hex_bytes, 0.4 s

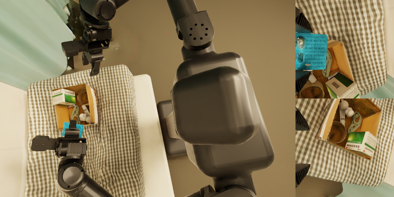R -285 725 312, -42 87 -27, -53 0 85, 61. L -367 778 23, -43 85 32, 18 -27 95, 70. Camera 953, 0 97 22, 100 0 0

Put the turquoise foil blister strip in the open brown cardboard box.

800800800800800800596877A078F67A08B57B965F
